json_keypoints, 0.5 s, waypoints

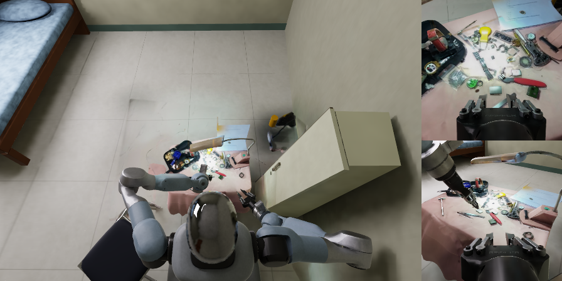R 346 -166 130, 73 43 -53, 53 -84 5, 26. L 492 31 46, 49 -12 -87, -24 -97 -1, 40. Camera -83 -2 1435, 52 0 -85, -2 -100 -1
{"right": {"points": [257.7, -217.6, 193.6, 333.5, -146.9, 128.9, 357.9, -185.5, 131.4]}, "left": {"points": [433.5, 44.8, 149.9, 484.5, 1.5, 45.8, 499.2, 60.2, 46.2]}}

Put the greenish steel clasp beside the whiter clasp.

{"right": {"points": [253.2, -228.8, 197.3, 329.9, -159.1, 132.6, 353.8, -198.3, 135.1]}, "left": {"points": [435.7, 42.4, 144.8, 488.2, 0.2, 40.9, 501.2, 60.3, 41.2]}}
